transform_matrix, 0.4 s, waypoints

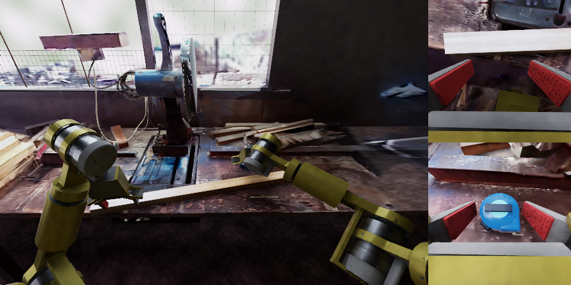R 782 -138 21, 69 6 -72, 8 -100 0, 75. L 502 293 64, 37 7 -93, 18 -98 0, 83. Base. Camera 53 1 568, 85 0 -52, 0 -100 0
right matrix: 0.716 0.082 0.693 0.782 0.059 -0.997 0.056 -0.138 0.695 0.000 -0.719 0.021; gripper: 0.075
left matrix: 0.913 0.179 0.367 0.502 0.166 -0.984 0.067 0.293 0.373 -0.001 -0.928 0.064; gripper: 0.083
base: 0.000 0.000 0.000

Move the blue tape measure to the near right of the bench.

right matrix: 0.716 0.082 0.693 0.782 0.059 -0.997 0.056 -0.137 0.695 0.000 -0.719 0.021; gripper: 0.051
left matrix: 0.914 0.178 0.366 0.502 0.166 -0.984 0.066 0.293 0.371 0.000 -0.928 0.063
